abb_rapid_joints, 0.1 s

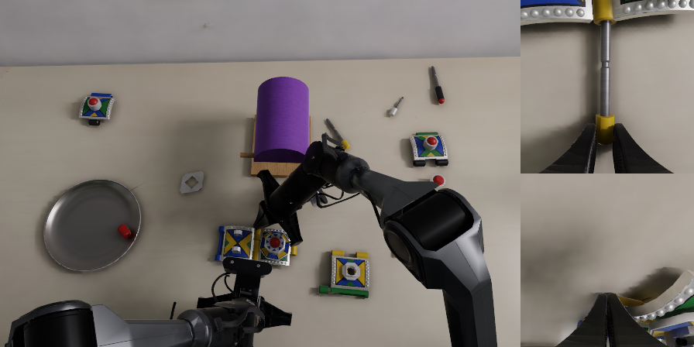R joints 24 130 -80 46 52 66, 297 22 17, -23 52 -82, -91 -41 0, 0. L joints -73 103 -42 27 29 -86, 135 46 18, 27 -3 -96, -16 -99 -1, 12. Camera 10 -1 872, 43 3 -90, 1 -100 -3
T_ROB_R: MoveAbsJ [24.1,129.9,-80.4,45.7,51.5,66.0], vmax, fine, tool0;
T_ROB_R: g_MoveTo 0.0;
T_ROB_L: MoveAbsJ [-73.2,103.1,-41.7,26.6,29.4,-86.3], vmax, fine, tool0;
T_ROB_L: g_MoveTo 12.2;

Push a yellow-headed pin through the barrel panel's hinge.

T_ROB_L: MoveAbsJ [-72.8,104.1,-43.4,27.1,30.4,-87.6], vmax, fine, tool0;
T_ROB_L: g_MoveTo 0.0;
